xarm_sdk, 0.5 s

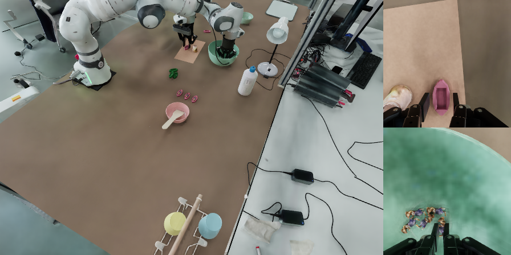R 585 0 23, 0 0 -100, 97 23 0, 11. L 298 18 23, 0 0 -100, -100 -2 0, 37. Camera 861 -1142 883, -21 53 -82, 89 45 6
right.set_servo_cartesian([585.3, 0.1, 22.9, -179.7, 0.0, 103.6])
right.set_gripper_position(109)
left.set_servo_cartesian([298.3, 18.2, 22.7, 180.0, 0.1, -89.1])
left.set_gripper_position(358)

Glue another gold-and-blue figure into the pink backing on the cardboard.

right.set_servo_cartesian([585.6, 1.3, 25.2, -179.7, 0.1, 103.6])
right.set_gripper_position(4)
left.set_servo_cartesian([304.0, 54.9, 55.5, 179.9, 0.1, -96.9])
left.set_gripper_position(356)
